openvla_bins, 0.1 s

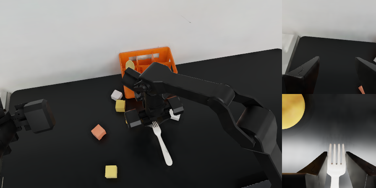R 47 104 737, 5 62 79, 94 -29 16, 19. L -284 38 477, -21 -36 91, 96 -24 12, 45. Camera 740, 0 -50 -87

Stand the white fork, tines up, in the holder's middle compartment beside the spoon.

128 125 124 132 127 129 41 128 128 128 128 128 128 134
